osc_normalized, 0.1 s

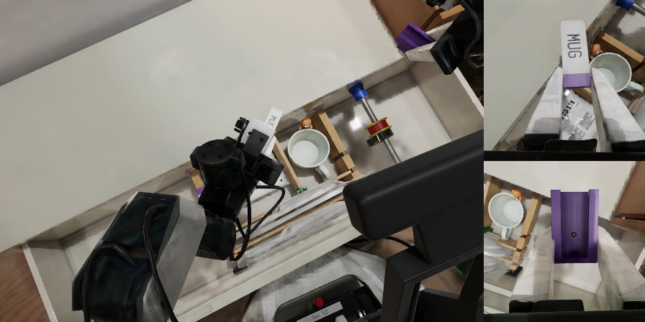R 415 -279 172, 42 21 -88, 42 -91 -2, 34. L 397 11 64, 49 -65 -58, -79 -62 3, 24. Camera 251 119 762, 17 -7 -98, -40 -92 0

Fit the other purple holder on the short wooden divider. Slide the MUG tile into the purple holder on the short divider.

[-0.033, 0.056, -0.027, 0.009, 0.006, 0.065, 1.00, -0.021, 0.002, 0.020, -0.012, -0.008, -0.046, 1.00]
